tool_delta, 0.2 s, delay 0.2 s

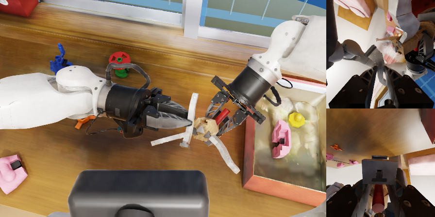R 106 633 304, -63 56 -53, 68 9 -73, 30. L 41 520 270, 94 -12 -32, 34 44 83, 17. Camera 854, -1 87 49, 100 1 0

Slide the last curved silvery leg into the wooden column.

R489502516496500495470 L494499500501497507483
